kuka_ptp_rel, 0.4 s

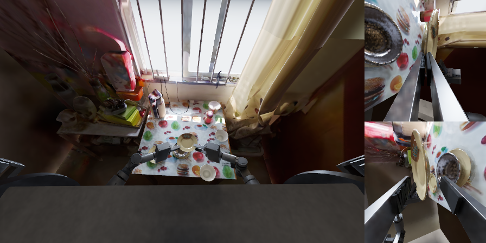R joints 86 -94 -76 -72 73 51 -13, 431 -103 160, 45 83 -31, -15 -27 -95, 46. L joints 89 105 -81 -79 -44 35 -19, 432 26 161, 44 -85 -30, 14 -27 95, 3. Torso joints 225. Base. Camera 62 2 976, 59 -1 -81, -1 -100 0

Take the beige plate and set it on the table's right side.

R: PTP_REL {A1 0.01, A2 -0.04, A3 -0.03, A4 0.02, A5 -0.07, A6 -0.14, A7 0.00}
R: GRIP(0.2)
L: PTP_REL {A1 0.00, A2 0.00, A3 -0.01, A4 -0.03, A5 0.00, A6 0.00, A7 -0.17}
L: GRIP(0.0)
